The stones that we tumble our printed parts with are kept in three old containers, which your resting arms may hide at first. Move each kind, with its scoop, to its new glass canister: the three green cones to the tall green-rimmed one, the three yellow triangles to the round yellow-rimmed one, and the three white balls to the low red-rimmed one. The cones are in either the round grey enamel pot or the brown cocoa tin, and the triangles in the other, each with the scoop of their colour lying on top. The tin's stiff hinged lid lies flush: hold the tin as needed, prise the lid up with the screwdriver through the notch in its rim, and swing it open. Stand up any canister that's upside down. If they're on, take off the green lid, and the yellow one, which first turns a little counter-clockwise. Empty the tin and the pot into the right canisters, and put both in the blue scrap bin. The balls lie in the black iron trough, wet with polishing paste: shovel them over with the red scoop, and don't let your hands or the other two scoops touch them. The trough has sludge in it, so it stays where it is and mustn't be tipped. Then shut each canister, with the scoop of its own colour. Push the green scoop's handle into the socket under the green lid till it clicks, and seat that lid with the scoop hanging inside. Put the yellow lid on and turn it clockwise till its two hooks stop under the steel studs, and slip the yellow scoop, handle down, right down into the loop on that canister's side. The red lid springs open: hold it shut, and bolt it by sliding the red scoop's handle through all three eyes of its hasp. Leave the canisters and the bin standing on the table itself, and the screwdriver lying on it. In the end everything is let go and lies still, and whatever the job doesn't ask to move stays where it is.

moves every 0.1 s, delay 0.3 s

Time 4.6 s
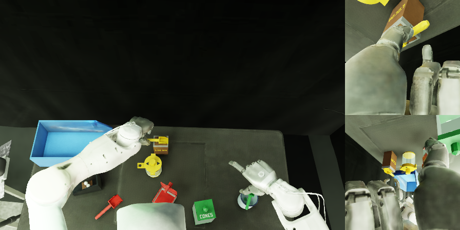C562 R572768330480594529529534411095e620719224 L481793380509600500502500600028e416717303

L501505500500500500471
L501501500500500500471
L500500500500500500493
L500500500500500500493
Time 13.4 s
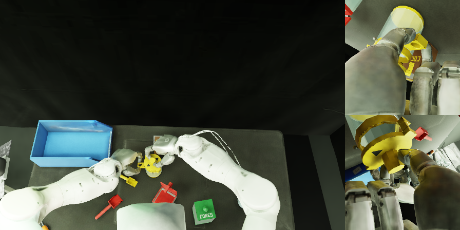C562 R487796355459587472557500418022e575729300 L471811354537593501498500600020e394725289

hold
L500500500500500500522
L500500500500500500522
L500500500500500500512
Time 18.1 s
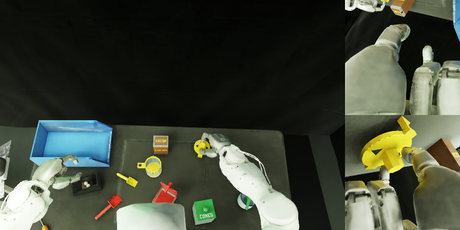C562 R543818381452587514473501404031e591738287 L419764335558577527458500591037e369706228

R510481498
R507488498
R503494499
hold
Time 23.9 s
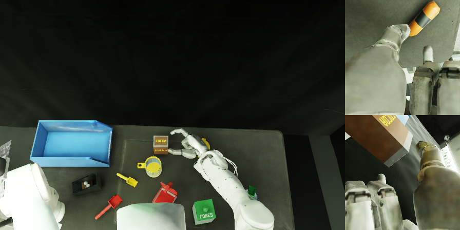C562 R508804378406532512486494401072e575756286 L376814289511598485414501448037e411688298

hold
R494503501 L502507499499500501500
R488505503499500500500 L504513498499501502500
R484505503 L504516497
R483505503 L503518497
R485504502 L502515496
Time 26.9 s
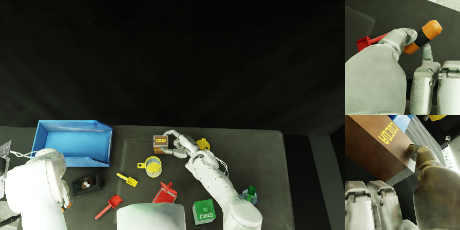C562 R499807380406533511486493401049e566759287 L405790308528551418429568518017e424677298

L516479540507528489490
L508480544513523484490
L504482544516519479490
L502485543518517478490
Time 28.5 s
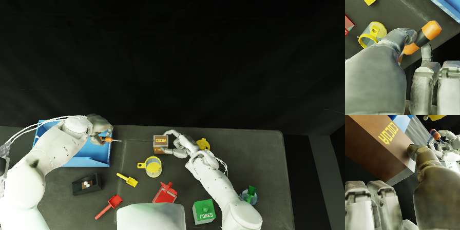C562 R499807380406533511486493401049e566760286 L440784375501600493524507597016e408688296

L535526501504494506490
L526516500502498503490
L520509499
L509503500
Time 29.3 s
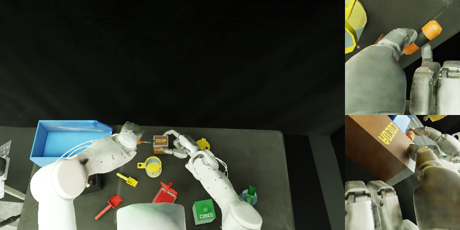C562 R499807380406533511486493401049e566760286 L465803380483598507509495599016e428701306

L501499501499499499490
L502499501499498499490
L503499500499497498490
L505499500498496498490
L507499500
L510500500
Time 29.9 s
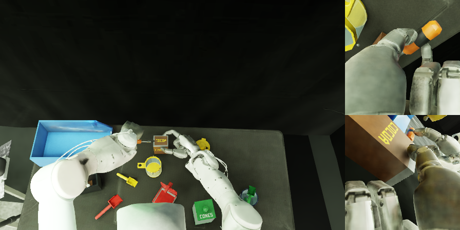C562 R499807380406533511486493401049e566760286 L466802380484599505507496600016e428701306

L510501500
L511500499
L507501499500500497490
L503503500500500494490
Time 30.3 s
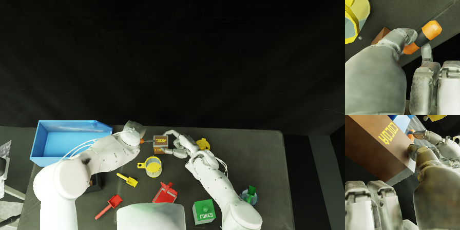C562 R499807380406533511486493401049e566760286 L469802380485599503504497600016e430702306

L501504500500500493490
L501504500500500493490
L500504500499500493490
L500504500499500493490
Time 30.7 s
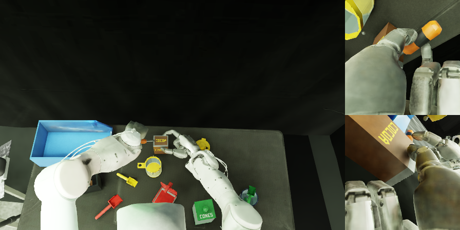C562 R499807380406533511486493401049e566760286 L471803380491600504503497600016e429703307

L501504500500500493490
L501504499500500493490
L501503500500500493490
L501503500500500493490
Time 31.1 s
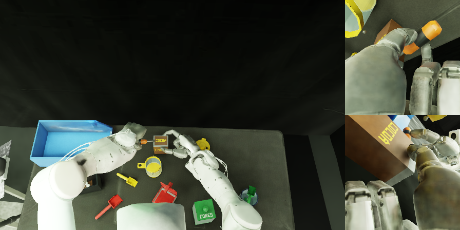C562 R499807380406533511486493401049e566760286 L472805380502600503503496600016e426705306

L501503500500500493490
L502503500500500493490
L502503500499500493490
L501503500499500493490
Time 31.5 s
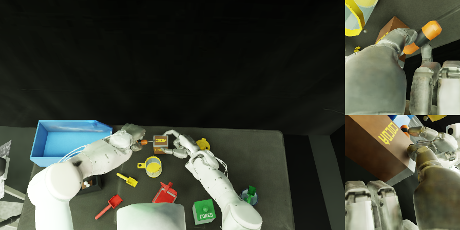C562 R499807380406533511486493401049e566760286 L472806380512599504503496600016e423708305

L501502500500500494490
L502501500500500495490
L501494500500500502490
L500488500501500510490
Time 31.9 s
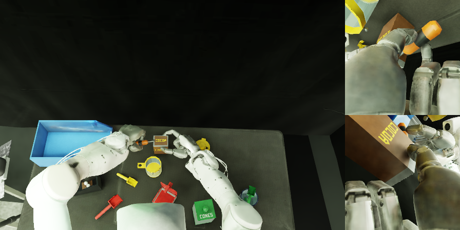C562 R499807380406533511486493401049e566760286 L473807380523597503502496600016e420711305

L504481501501501510490
L506478500500501508490
L510478500500500507490
L514480500501500505490
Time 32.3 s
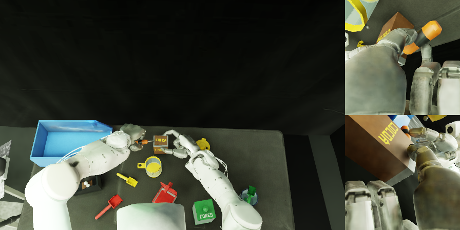C562 R499807380406533511486493401049e566760286 L473804380516599504503496600016e421708305

L519483500501500504490
L521486500500500505490
L520490499500501505490
L518494499500500505490
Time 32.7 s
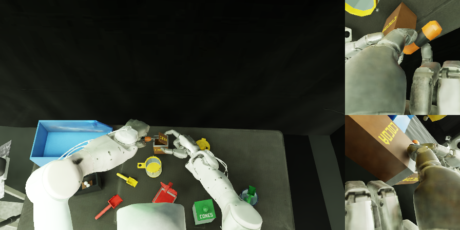C562 R499807380406533511486493401049e566760286 L478796380507600504503496600016e425701305

L510498500
L503499500
hold
hold
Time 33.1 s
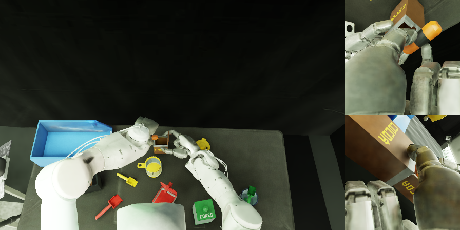C562 R499807380406533511486493401049e566760286 L485792380499600503503497600016e432698306

L491497500
L482494500500501499490
L472491501501502500490
L465490500501503501490
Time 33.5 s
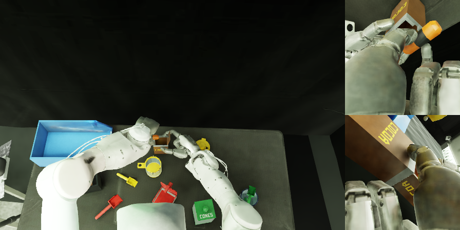C562 R499807380406533511486493401049e566760286 L485792380499600503503497600016e431698306

L465503499501512503490
L467516498501520505490
R500492500 L466533496501522505490
R500483500 L464546496502522506490
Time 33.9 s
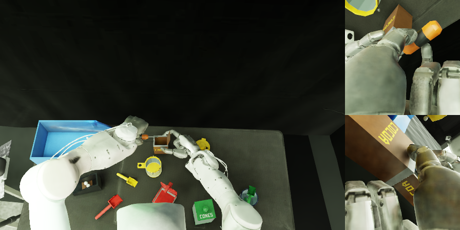C562 R499807380406533511486493401049e566760286 L472789379498600504510496599016e423695304

R502475500501500498490 L469548495501519505490
R503470499502499495490 L476545496500515504490
R504475496504495488490 L486533497500510503490
R504482492505492482490 L493520498500506502490
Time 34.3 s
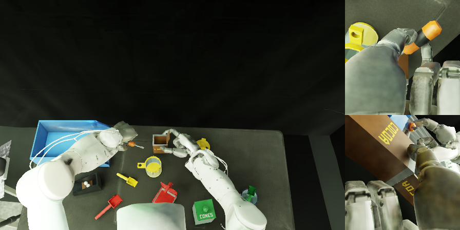C562 R498802379406533511486492401049e571759285 L457804378492599508542496591016e420701304

R504485490505491479490 L497508499
R504486490506490478490 L500502499e496504499
R504488491506490478490 Le496503499
R504491490506491477490
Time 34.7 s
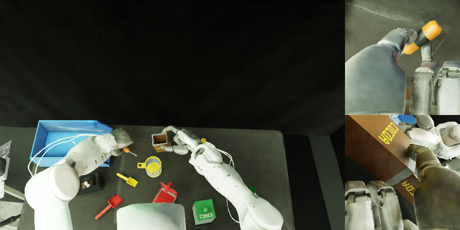C562 R499793376414552505495501400049e581751286 L451816377489599510554498584016e421711305

R503494489506490477490
R503497490506490478490
R503500490506490478490
R503502490506490478490
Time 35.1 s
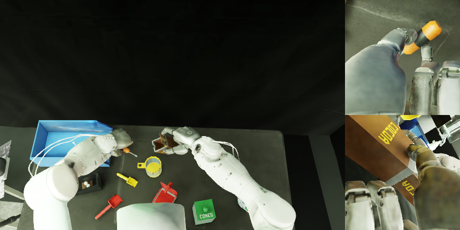C562 R501789371437578500513510401049e587741288 L451817376489599509554498584016e420711305

R502504490506491479490
R502506490506491480490
R501505494504494486490
R500503497502497492490
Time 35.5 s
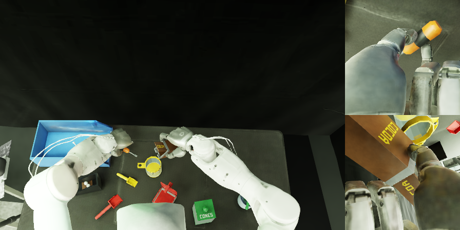C562 R502790366467594501532512406049e588733291 L452817376489599510554498584016e420711305

R500502498501498496490
hold
hold
hold
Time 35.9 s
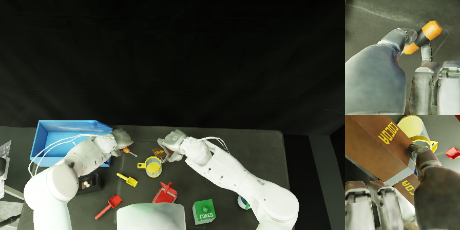C562 R503792364484599504541511410049e587730293 L452817376489599510554498584016e420712305

R497499500503498496490 L500506500
R494499499506497492490 L500511500499499499490
R490498498509495487490 L501514499
R488498497511493483490 L501515500
R486497496512493482490 L502511500
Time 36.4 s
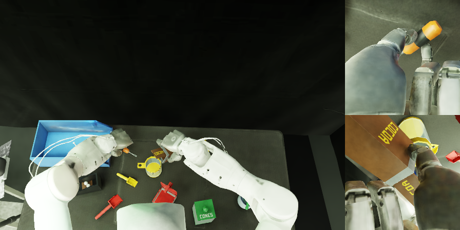C562 R502792363489599508544512411049e586729294 L451818377489599509553498585016e420713305

R486497496513493482490 L502508499
R488497496513493484490 L501504499499500500515
R490498495512493486490 L501501499499500500515
R491498495512494487490 L501500499500500500510
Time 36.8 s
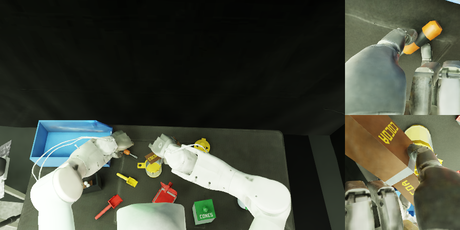C562 R497792362512596525556515418049e580725298 L451824377489599509553498585016e422718305

R491498495512494487490
R492499495511494488490
R493499495512494490490
R494500495512495491490e485490506 L501494500
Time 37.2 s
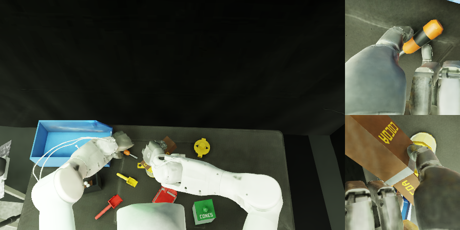C562 R493791359528585545567517428049e574722301 L451824376489599508553499585027e422719305

R494501494511495491490e484489506 L501488499
R494500495511495491490 L501479499
R495501495511495491490 L502472499
R495501494511495491490 L501478500
